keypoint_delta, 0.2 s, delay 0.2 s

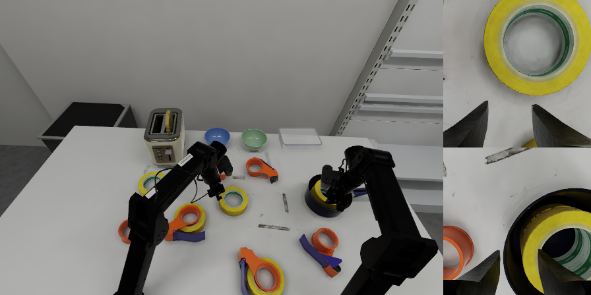R 404 679 410, -13 98 11, 39 -5 92, 34. L -8 719 464, 23 97 7, 30 -1 -95, 39. Camera 802, 1 72 70, 100 -2 0

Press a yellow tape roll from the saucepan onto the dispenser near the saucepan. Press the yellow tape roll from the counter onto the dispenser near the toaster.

R526503517482496510505497507 L537515507509497493509498503
